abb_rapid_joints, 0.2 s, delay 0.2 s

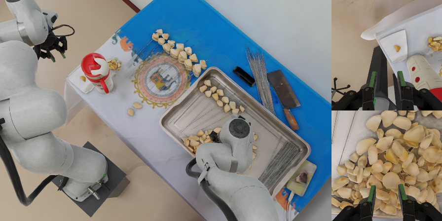R joints -2 9 29 -139 -10 146 31, 432 -85 84, 0 -2 -100, 11 -99 2, 44. L joints 24 -1 32 -129 -1 118 -5, 268 690 197, -8 -16 -98, 89 -46 0, 41. Camera 133 -17 1363, 20 17 -97, 64 -77 0
T_ROB_R: MoveAbsJ [-2.2,9.2,28.9,-139.4,-10.2,146.4,30.8], vmax, fine, tool0;
T_ROB_R: g_MoveTo 44.0;
T_ROB_L: MoveAbsJ [24.0,-1.2,31.8,-129.1,-0.6,118.2,-4.5], vmax, fine, tool0;
T_ROB_L: g_MoveTo 40.7;

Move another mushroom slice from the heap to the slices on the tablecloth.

T_ROB_R: MoveAbsJ [-3.3,10.1,28.7,-138.9,-8.9,147.6,26.8], vmax, fine, tool0;
T_ROB_R: g_MoveTo 44.5;
T_ROB_L: g_MoveTo 40.8;
